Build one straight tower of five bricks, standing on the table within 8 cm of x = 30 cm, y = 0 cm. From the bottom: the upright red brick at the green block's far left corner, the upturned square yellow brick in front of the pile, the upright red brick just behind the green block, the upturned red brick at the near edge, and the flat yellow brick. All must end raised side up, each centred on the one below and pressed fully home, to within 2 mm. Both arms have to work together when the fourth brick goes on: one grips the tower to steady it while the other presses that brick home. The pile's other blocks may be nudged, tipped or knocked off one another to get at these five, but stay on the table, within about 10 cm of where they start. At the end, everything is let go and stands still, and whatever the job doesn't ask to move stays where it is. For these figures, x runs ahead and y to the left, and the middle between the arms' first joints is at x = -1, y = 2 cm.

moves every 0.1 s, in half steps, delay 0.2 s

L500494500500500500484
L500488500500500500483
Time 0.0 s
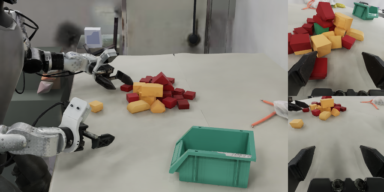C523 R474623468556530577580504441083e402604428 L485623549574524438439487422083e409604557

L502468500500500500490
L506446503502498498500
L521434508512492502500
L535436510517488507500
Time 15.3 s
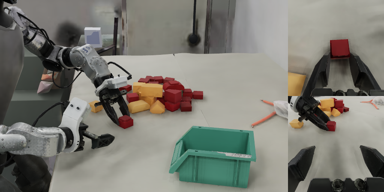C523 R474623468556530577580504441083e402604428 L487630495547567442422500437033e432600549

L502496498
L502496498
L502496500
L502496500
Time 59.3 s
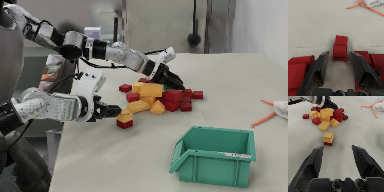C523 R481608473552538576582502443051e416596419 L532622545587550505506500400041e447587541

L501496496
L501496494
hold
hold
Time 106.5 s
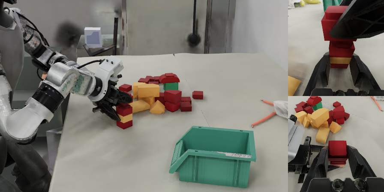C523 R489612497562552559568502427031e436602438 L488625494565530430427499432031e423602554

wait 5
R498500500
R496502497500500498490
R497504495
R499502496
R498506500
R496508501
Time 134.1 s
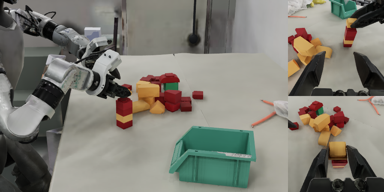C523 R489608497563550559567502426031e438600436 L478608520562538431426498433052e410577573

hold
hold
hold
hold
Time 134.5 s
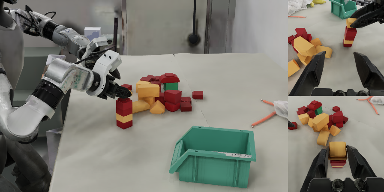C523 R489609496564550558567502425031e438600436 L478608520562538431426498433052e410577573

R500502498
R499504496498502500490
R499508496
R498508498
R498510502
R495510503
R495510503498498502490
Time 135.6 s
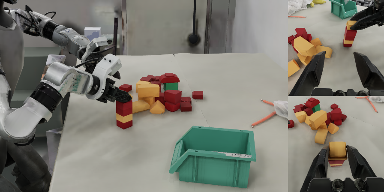C523 R489611495565550557566501425031e437600435 L478608520562538431426498433052e410577573

R494512501497492504490
R494514501497486506490
R492514499495492505490
R494516499495500505490
R492518497495512505490
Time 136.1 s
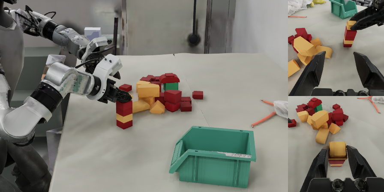C523 R489611495562550560569501428031e437600435 L478608520562538431426498433052e410577573

R491520494493518507490
R487526494492514509490
R485532491490504510490
R482548489487496514490
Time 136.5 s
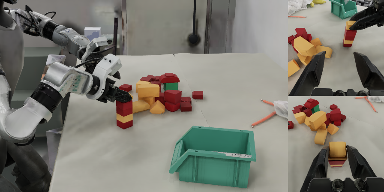C523 R489611495567550555562502422031e436601436 L478608520562538431426498433052e410577573

R476564484482490519490
R474566483482490521490
R475568481480492521490
R476558484482494519490
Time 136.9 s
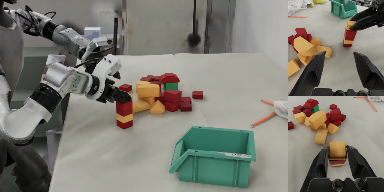C523 R489612495565551556564502423031e436601436 L478608520562538431426498433052e410577573

R478556484483496517490
R485536491488498510490
R492514497494498501490
R496504499496498499490
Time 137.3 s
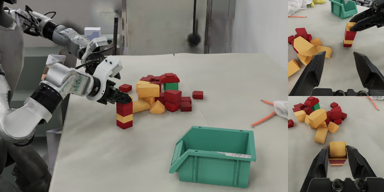C523 R489612495564551557565502424031e436601435 L478608520562538431426498433052e410577573

R500496502501498496490
hold
hold
R496502501
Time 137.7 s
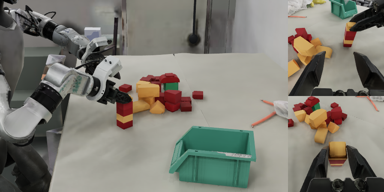C523 R489612495565550557566501425031e436601435 L478608520562538431426498433052e410577573

R496502501
R496502501
R496502501
R496502501
R496502501
hold
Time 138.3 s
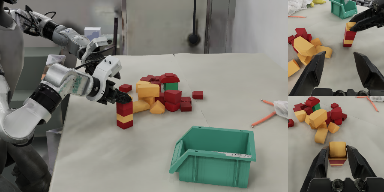C523 R489612495565550557566501425031e436601435 L478608520562538431426498433052e410577573

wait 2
R500502502500500502530
R500502502500500502530
R500502500500500502525
R502496502502500500507
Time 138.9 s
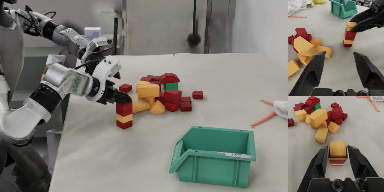C523 R488612495564552557566501425054e436601435 L478608520562538431426498433052e410577573

R502496502
R504496503
R504496503
R500492498
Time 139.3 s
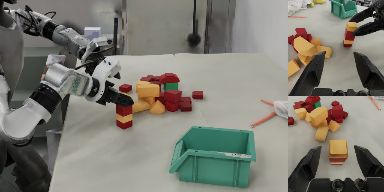C523 R488613495564552557566501425060e436601434 L478608520562538431426498433052e410577573

R497488495
R483476483
R472466473
R467464458503494494500
R466464448507488493500
R479478435510480490500
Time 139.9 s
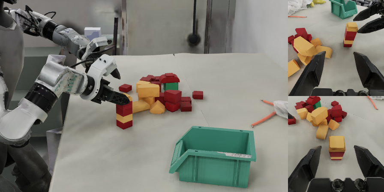C523 R483609489563552558567501426060e431599429 L478608520562538431426498433052e410577573

R490482437517472487500
R507488436517472483500
R515488438518474481500
R516488454511482482500
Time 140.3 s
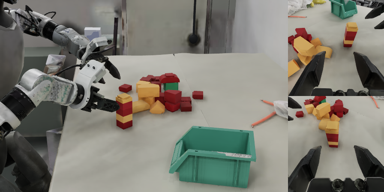C523 R479610479555547569577504436060e422595420 L478608520562538431426498433052e410577573

R514490468507488485500
R509490485502494490500
R506494489
R505494493
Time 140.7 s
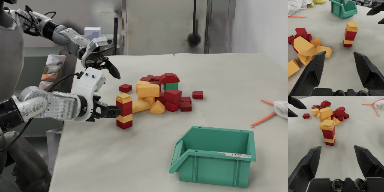C523 R480609473551539576582503443060e417593417 L478608520562538431426498433052e410577573

R505496495
R505496495
R505496495
R505496495
R505496495
R505496495
R505496495
R503498496
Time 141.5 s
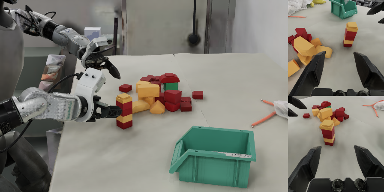C523 R481609473551539576583502444060e416592417 L478608520562538431426498433052e410577573

hold
hold
hold
hold
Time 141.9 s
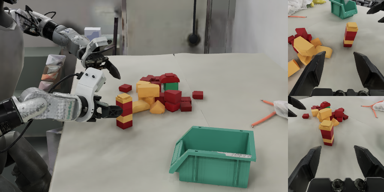C523 R481608473552539576582501443060e416592417 L478608520562538431426498433052e410577573

hold
hold
hold
hold
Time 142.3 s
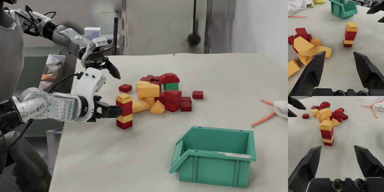C523 R481608473552539576582501443060e416592417 L478608520562538431426498433052e410577573

hold
hold
hold
hold
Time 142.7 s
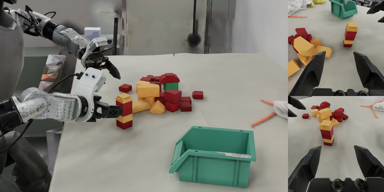C523 R481608473552539576582501443060e416592417 L478608520562538431426498433052e410577573

hold
hold
hold
hold
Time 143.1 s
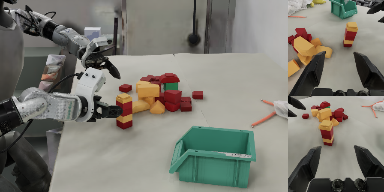C523 R481608473552539576582501443060e416592417 L478608520562538431426498433052e410577573

done
